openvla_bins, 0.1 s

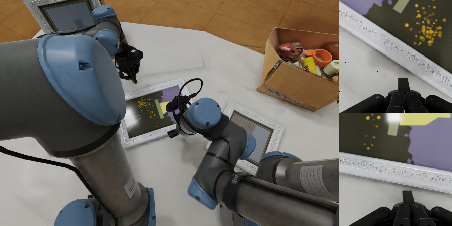R 41 72 720, -16 24 96, 87 -43 25, 0. L -166 -152 826, 19 61 77, -63 68 -38, 0. Camera 745, -1 -43 -91

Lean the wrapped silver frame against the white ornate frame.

112 138 125 129 140 154 0 145 119 132 129 142 156 0
